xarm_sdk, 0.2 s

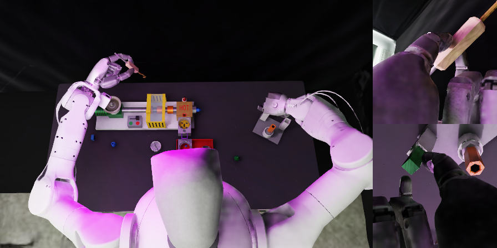R 499 -349 125, 38 -16 -91, -52 -85 -6, 28, tips -49 -75 200, -46 -110 199, -28 -77 98, -6 -78 91, 12 -85 82. L 568 187 377, 14 -98 -12, 99 14 1, 12, tips -43 87 192, -44 108 193, -26 79 99, -6 81 93, 13 87 83. Camera 22 17 1262, 35 -1 -94, -3 -100 0
right.set_servo_cartesian([498.9, -349.4, 125.3, -175.9, -23.9, -33.2])
right.set_gripper_position(250)
right.move_thumb(-49.3, -75.0, 200.0)
right.move_index(-46.4, -110.3, 198.6)
right.move_middle(-28.0, -77.2, 97.9)
right.move_ring(-6.4, -77.6, 91.5)
right.move_little(12.4, -84.5, 81.8)
left.set_servo_cartesian([568.3, 187.5, 376.5, 174.0, 82.8, 92.1])
left.set_gripper_position(105)
left.move_thumb(-42.6, 86.8, 192.0)
left.move_index(-43.9, 107.9, 193.2)
left.move_middle(-26.3, 79.2, 98.8)
left.move_ring(-6.1, 81.5, 93.2)
left.move_little(12.8, 86.5, 83.0)

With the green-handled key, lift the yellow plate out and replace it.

right.set_servo_cartesian([496.5, -348.6, 134.0, -176.0, -24.0, -33.3])
right.set_gripper_position(273)
right.move_thumb(-49.1, -75.3, 199.9)
right.move_index(-46.3, -110.0, 198.5)
right.move_little(12.4, -84.6, 81.7)
left.set_servo_cartesian([568.2, 187.4, 376.4, 174.0, 82.8, 92.1])
left.set_gripper_position(0)
left.move_thumb(-42.7, 86.7, 192.1)
left.move_middle(-26.2, 79.1, 99.0)
left.move_ring(-6.0, 81.4, 93.3)
